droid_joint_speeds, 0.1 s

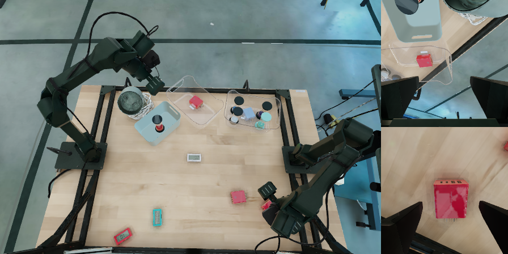R joints 57 92 53 -51 0 21, -210 -318 47, 0 0 -100, 83 56 0, 75. L joints 42 94 99 -71 0 0, 246 177 255, 26 -32 -91, 76 65 -1, 73. Camera -264 23 935, 41 0 -91, 2 -100 1

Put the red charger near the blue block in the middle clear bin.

[0.00, 0.02, -0.03, 0.08, 0.00, 0.00, 0.05, 0.00, 0.00, 0.00, 0.00, 0.00, 0.00, 0.08]
